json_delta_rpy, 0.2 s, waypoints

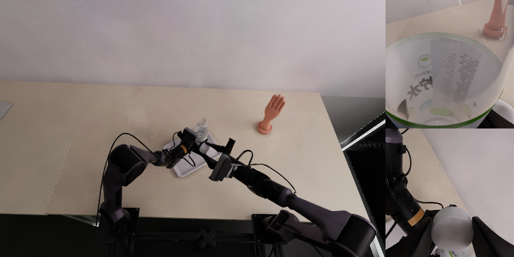R 224 -21 266, 60 78 -18, 68 -37 63, 39. L 375 -5 90, 71 -60 -36, -65 -76 -1, 59. Camera -113 28 951, 53 1 -85, 6 -100 3

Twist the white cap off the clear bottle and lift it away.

{"right": {"position": {"x": -16.9, "y": 5.2, "z": -4.5}, "rotation": {"roll": 21.2, "pitch": 10.9, "yaw": 7.0}, "grip": 0.28}, "left": {"position": {"x": -0.1, "y": -3.3, "z": -10.2}, "rotation": {"roll": -0.9, "pitch": -0.3, "yaw": 0.1}, "grip": 0.53}}
